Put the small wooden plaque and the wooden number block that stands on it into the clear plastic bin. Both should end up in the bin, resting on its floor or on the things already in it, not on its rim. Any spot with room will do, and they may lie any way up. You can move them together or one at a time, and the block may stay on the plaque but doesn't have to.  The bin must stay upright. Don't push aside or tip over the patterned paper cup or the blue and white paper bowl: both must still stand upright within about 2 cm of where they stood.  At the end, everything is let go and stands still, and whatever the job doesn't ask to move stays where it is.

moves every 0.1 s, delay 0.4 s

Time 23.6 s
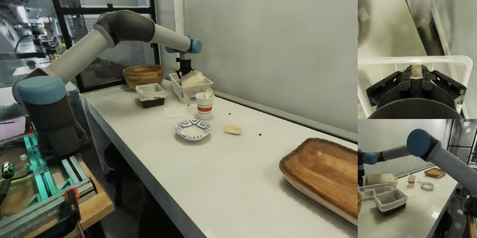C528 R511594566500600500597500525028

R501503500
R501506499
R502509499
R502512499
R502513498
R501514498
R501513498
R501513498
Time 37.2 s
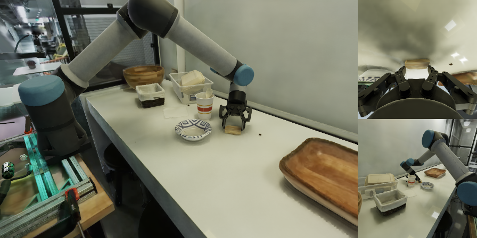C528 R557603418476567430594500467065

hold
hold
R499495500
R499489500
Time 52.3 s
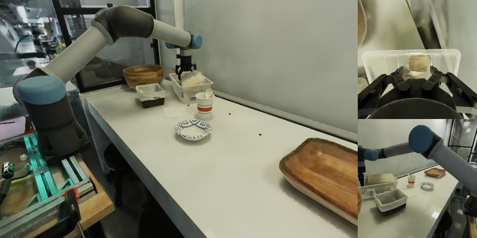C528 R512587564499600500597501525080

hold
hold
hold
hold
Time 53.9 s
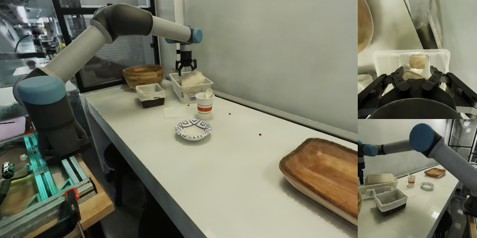C528 R513574564499600500597501525080

R498487501
R499491501
R499493501
R499496501
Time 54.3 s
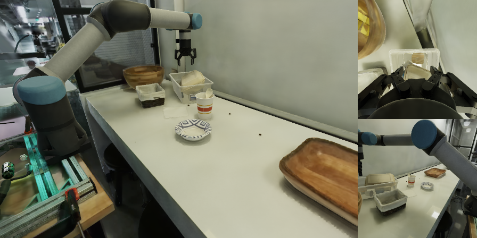C528 R512563564499600500597501525080

R499498500
hold
hold
R500503500
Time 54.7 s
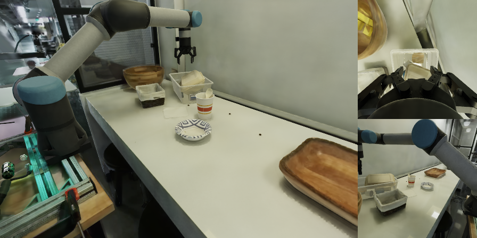C528 R512560564499600500597500525080

R500503500
R500503500
R500503500
R500503500
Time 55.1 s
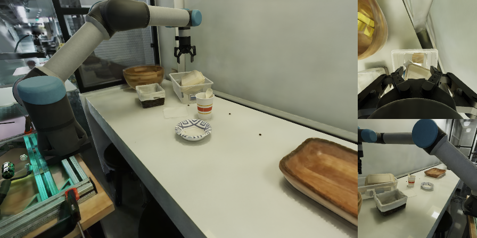C528 R512559565500600500597500525080

R500503500
R500503500
R500503500
R500503500
R500502500
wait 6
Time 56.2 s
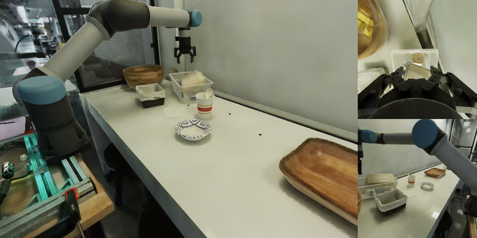C528 R512560565500600500597500525080

hold
hold
hold
hold
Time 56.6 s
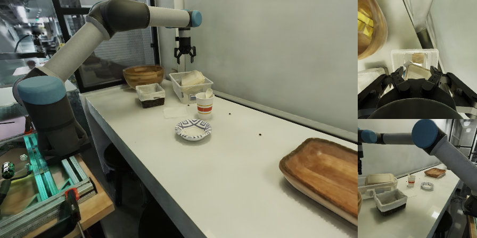C528 R511560564499600500597500525080

done
